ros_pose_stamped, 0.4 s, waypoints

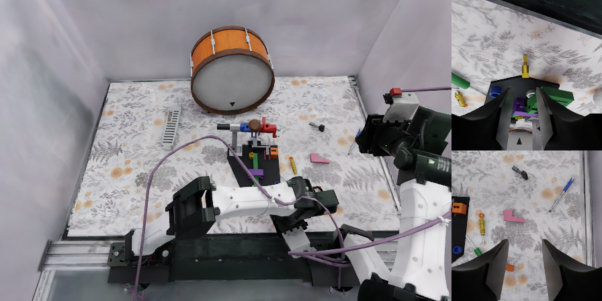R 257 -355 265, 83 1 -56, 1 -100 0, 39. L 117 -120 67, 7 2 -100, -33 94 0, 28. Camera -126 23 853, 51 2 -86, 0 -100 -2
right_pose: {position: {x: 0.2570, y: -0.3547, z: 0.2653}, orientation: {x: -0.884, y: -0.004, z: -0.467, w: 0.002}}
right_gripper: {position: 0.0394}
left_pose: {position: {x: 0.1168, y: -0.1204, z: 0.0672}, orientation: {x: -0.169, y: 0.985, z: 0.005, w: 0.035}}
left_gripper: {position: 0.0284}

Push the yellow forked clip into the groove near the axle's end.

right_pose: {position: {x: 0.2569, y: -0.3549, z: 0.2648}, orientation: {x: -0.884, y: -0.004, z: -0.467, w: 0.002}}
right_gripper: {position: 0.0395}
left_pose: {position: {x: 0.1186, y: -0.1163, z: 0.0405}, orientation: {x: -0.168, y: 0.985, z: 0.009, w: 0.044}}
left_gripper: {position: 0.0283}
